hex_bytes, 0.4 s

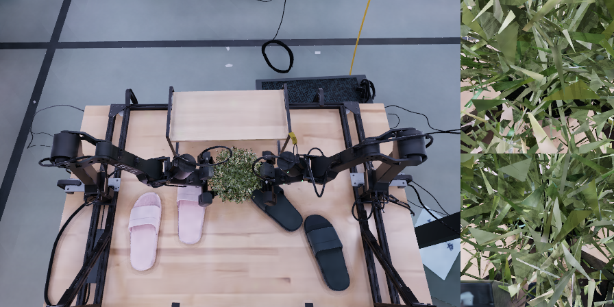R 51 972 324, -85 52 2, 3 1 100, 29. L -35 965 323, 87 50 6, 6 0 -100, 69. Camera 1050, -1 92 40, 100 2 0

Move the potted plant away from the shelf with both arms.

8097297F88097FC7FDACB8018D37F2800800800378
